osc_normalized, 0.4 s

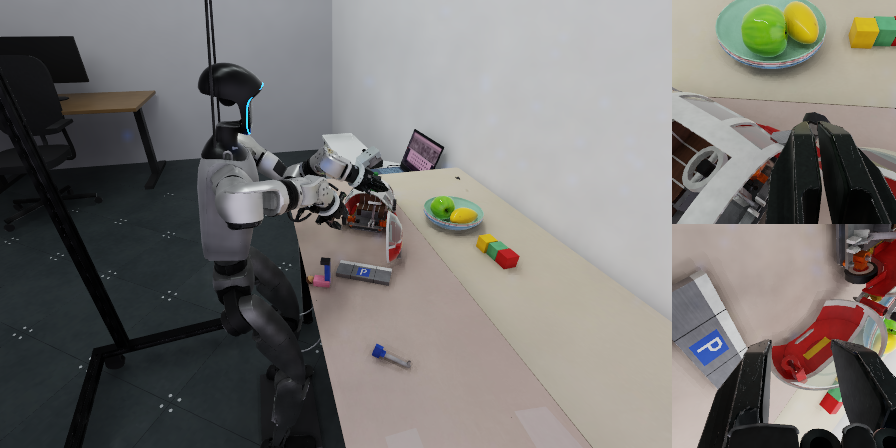R 253 -137 141, 49 36 -80, 56 57 60, 31. L 399 -39 172, 88 2 -48, 4 -100 4, 4. Camera 69 -845 587, 20 83 -53, 97 -23 0

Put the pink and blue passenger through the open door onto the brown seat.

[-0.147, -0.086, -0.020, -0.368, 0.078, 0.197, 0.23, 0.000, 0.000, 0.000, 0.000, 0.000, 0.000, 0.90]
